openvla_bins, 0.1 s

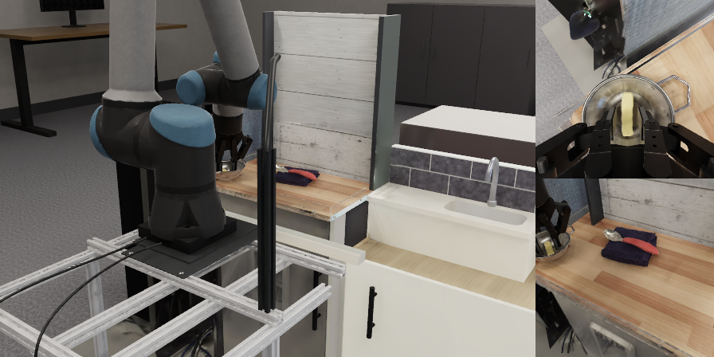R -108 -27 1507, -6 88 47, 93 -11 34, 26. Camera 482, 0 -95 -32

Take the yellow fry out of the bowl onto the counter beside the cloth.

128 128 128 128 128 128 69
